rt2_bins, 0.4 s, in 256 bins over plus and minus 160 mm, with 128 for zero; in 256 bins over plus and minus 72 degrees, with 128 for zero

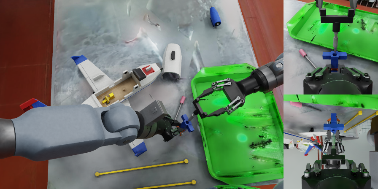R 308 -237 169, 0 98 -19, -100 1 5, 60. L 301 -178 54, -5 -65 -75, -100 0 7, 18. Camera 113 41 900, 38 -16 -91, -38 -92 0

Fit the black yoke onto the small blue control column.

0 127 131 119 128 128 128 209 128 128 128 128 128 128 255
